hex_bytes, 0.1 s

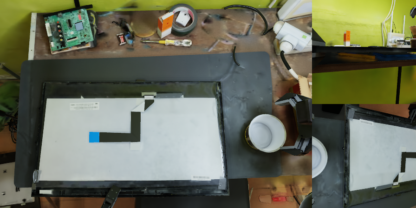R 319 689 107, -52 85 0, 0 1 100, 107. L -107 835 -64, 44 9 89, 0 100 -10, 10. Camera 867, 2 97 23, 100 -2 0

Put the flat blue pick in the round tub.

80080080080080080000080072980B75D8017AFFFF
